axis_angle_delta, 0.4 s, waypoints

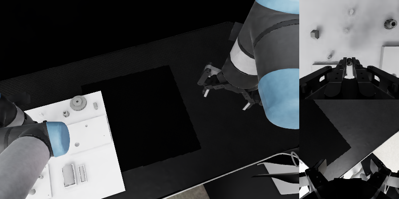R 323 -247 301, -3 0 -100, -66 -76 1, 85. L 482 287 59, -1 0 -100, -2 -100 0, 11. Camera 159 -1 775, 42 -14 -90, -32 -95 0

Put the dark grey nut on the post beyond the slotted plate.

right position: 0.0 0.0 0.0
left position: 0.2 4.7 -0.2; rotation: -0.25 -0.96 0.11 0.4; gripper: 0.0
